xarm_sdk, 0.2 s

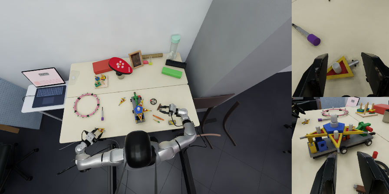R 287 -163 121, 28 95 -13, 96 -28 0, 27. L 174 322 55, 69 -55 -47, -67 -73 -14, 44. Camera 45 -41 994, 38 -2 -93, -9 -100 -2
right.set_servo_cartesian([287.4, -162.8, 120.6, -178.0, -82.5, 71.5])
right.set_gripper_position(278)
left.set_servo_cartesian([174.1, 322.4, 55.1, -163.4, -60.7, -57.2])
left.set_gripper_position(457)

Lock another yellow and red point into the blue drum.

right.set_servo_cartesian([287.3, -162.9, 120.4, -178.0, -82.4, 71.4])
right.set_gripper_position(275)
left.set_servo_cartesian([164.4, 335.9, 48.5, -171.6, -60.0, -44.6])
left.set_gripper_position(460)
